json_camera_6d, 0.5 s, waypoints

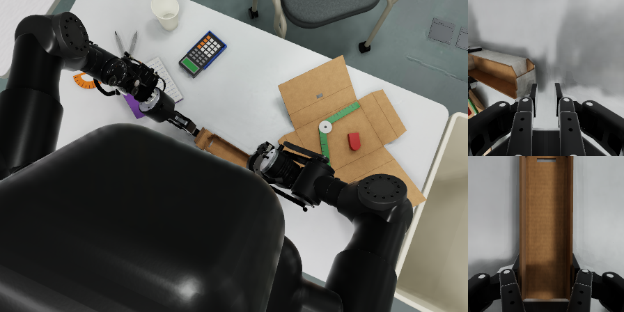R 38 29 1044, -24 1 97, 53 -84 14, 55. L -117 -70 1043, 55 41 73, -65 -34 68, 23. Camera 1047, 0 -16 -99
{"right": {"position": [0.038, 0.029, 1.044], "rotation": [-0.814, -0.549, -0.192, 0.530, -0.836, 0.143], "gripper": 0.055}, "left": {"position": [-0.117, -0.070, 1.043], "rotation": [-0.526, 0.847, -0.079, -0.653, -0.342, 0.676], "gripper": 0.023}}

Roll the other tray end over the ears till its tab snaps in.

{"right": {"position": [0.038, 0.029, 1.044], "rotation": [-0.816, -0.545, -0.195, 0.528, -0.839, 0.133], "gripper": 0.046}, "left": {"position": [-0.092, -0.056, 1.036], "rotation": [-0.525, 0.848, -0.075, -0.653, -0.345, 0.674], "gripper": 0.033}}
